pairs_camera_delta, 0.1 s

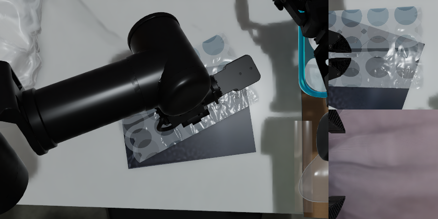R 255 -281 642, -14 -95 29, 99 -15 -3, 105. L 47 -15 796, 5 0 100, 46 89 -2, 9. Camera 856, -6 0 -100

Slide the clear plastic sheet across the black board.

L: position x=+2 y=+1 z=-6 rotation rx=-0.1 ry=+0.6 rz=+0.0 grip=-9
